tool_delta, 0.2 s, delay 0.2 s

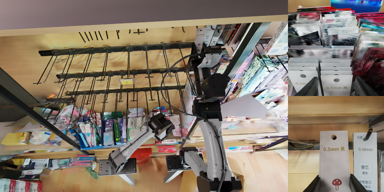R 196 368 476, -6 -41 91, 100 -1 6, 33. L 106 1174 538, -10 53 84, 99 0 11, 43. Camera 1420, -2 83 56, 100 2 0

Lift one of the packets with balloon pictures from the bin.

R484500509500496500496 L501500500500500500499
